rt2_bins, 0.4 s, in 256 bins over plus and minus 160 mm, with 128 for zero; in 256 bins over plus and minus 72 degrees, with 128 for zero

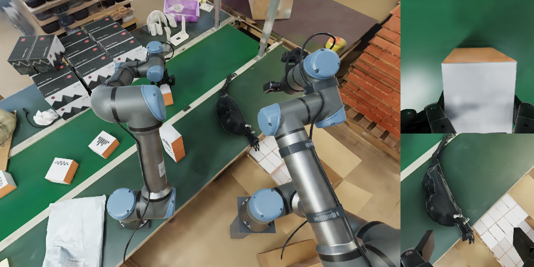R 379 -330 430, 47 2 -88, 2 -100 -1, 88. L 691 196 79, 0 0 -100, 30 -95 0, 63. Camera -190 -45 1094, 50 2 -87, 1 -100 -2

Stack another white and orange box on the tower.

0 128 128 128 128 128 128 0 128 127 145 128 128 128 189
